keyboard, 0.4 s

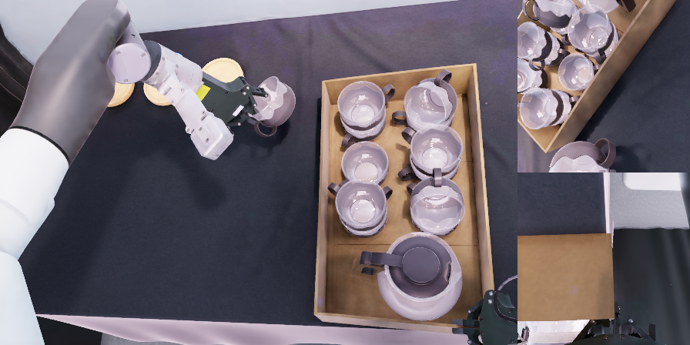R 83 792 76, -70 71 8, -12 0 -99, 3. L -200 749 412, 46 89 0, -75 39 -53, 4. Camera 875, -23 90 37, 97 25 0

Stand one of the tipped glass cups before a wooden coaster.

R> x3 L> a33 f12 w17 i12 e16 j5 x4
